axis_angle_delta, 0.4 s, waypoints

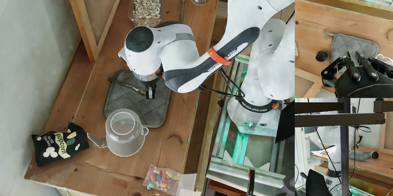R 338 102 90, -5 -22 -98, -32 93 -19, 23. Camera 172 698 1122, 14 -47 -87, -96 -29 0

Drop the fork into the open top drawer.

position: 8.7 -2.4 0.9; rotation: 0.42 -0.18 -0.89 28.2; gripper: 2.4
